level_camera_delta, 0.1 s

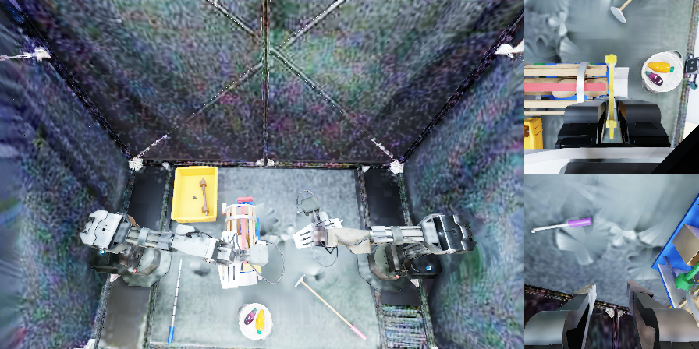R 153 995 276, -10 94 33, -94 1 -33, 30. L -75 933 163, 26 97 1, 5 0 -100, 5. Camera 1236, -1 89 45, 100 1 0

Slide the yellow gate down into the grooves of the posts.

R500500500500500500501 L498507503500500500495
